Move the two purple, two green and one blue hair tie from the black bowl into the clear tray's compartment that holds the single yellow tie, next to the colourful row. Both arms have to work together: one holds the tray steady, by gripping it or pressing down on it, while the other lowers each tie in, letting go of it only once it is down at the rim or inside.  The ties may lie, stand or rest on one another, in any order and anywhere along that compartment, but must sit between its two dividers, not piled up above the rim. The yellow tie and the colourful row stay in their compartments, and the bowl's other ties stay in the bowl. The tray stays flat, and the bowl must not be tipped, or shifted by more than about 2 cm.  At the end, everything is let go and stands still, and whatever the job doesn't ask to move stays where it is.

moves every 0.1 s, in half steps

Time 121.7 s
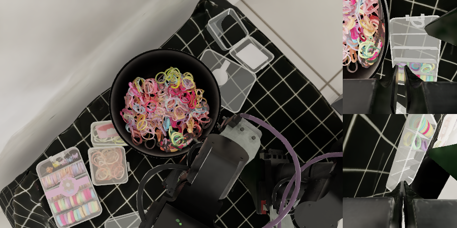C581 R522693260419559502441419497000 L508688257514587547580518443009

R504510495 L497506495
R504510495 L498506496
R504510495 L498504496
R504510495 L500504497
R504510495 L500504497
R504510495 L500504497
R504510495 L500504497
R504510495 L500504497
R504510495
R504510495
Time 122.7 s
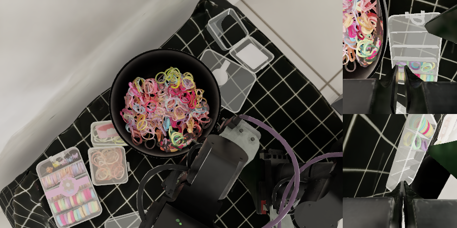C581 R522693260419559502441419497000 L508689256514588546580518443009

R504510495
R504510495
R504510495
R502510494 L500506500499500502500
R501510493 L497514497496498502500
R500510490 L497520497
R500510490 L497518497496498502500
